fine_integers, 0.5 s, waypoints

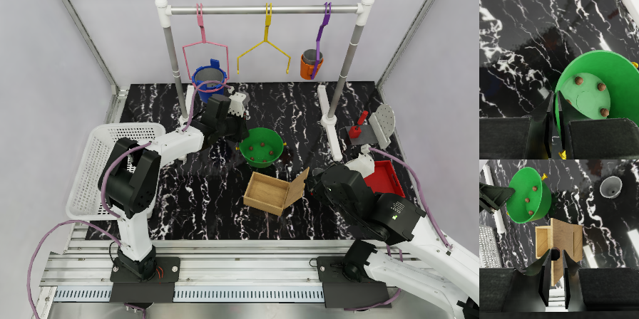R 196 -173 206, 81 11 -57, -29 -78 -56, 14. L 430 2 103, 53 -63 -56, -58 -76 30, 5. Camera -119 10 850, 51 2 -86, 0 -100 -2
19602,-17296,20558,-23646,7477,-11743,1417,43014,214,10277,23082,-5814,10203,450

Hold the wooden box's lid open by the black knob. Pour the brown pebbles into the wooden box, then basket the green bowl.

19321,-17151,20579,-23298,7214,-11342,0,43553,96,13245,22560,-5735,11018,0
